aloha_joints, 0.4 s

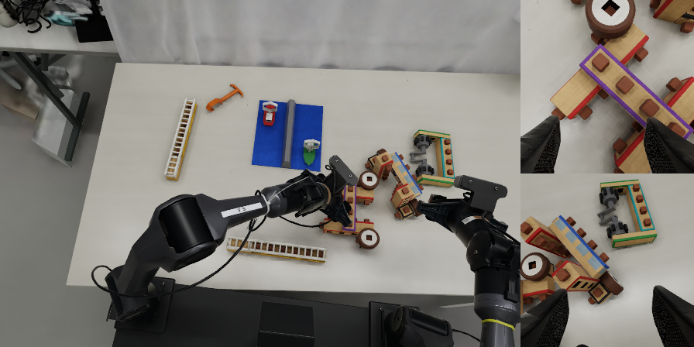R joints -14 53 -38 4 40 -6, 248 -351 230, 63 -11 -77, -17 -99 0, 61. L joints -57 120 -83 2 26 -11, 284 -133 99, 31 -44 -84, -75 -65 6, 62. Camera -38 35 950, 39 3 -92, 11 -99 2
[-1.003, 2.090, -1.448, 0.032, 0.448, -0.184, 0.62, -0.238, 0.928, -0.655, 0.070, 0.699, -0.111, 0.62]

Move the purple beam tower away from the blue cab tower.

[-0.850, 2.109, -1.416, -0.572, 0.442, 0.791, 0.63, -0.238, 0.928, -0.655, 0.070, 0.699, -0.111, 0.63]
